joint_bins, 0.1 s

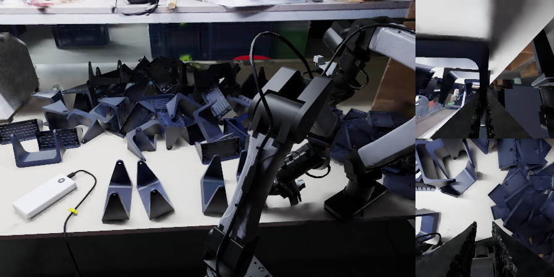R joints -14 58 64 -76 4 1, 192 -285 211, 31 -13 -94, -28 -96 5, 29. L joints -76 117 73 -81 -31 32, 142 26 63, 39 59 -70, -86 50 -6, 8. Camera -252 432 616, 69 -46 -57, -55 -83 0

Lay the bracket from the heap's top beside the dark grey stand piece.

128 128 128 128 128 128 76 128 128 128 128 128 128 0
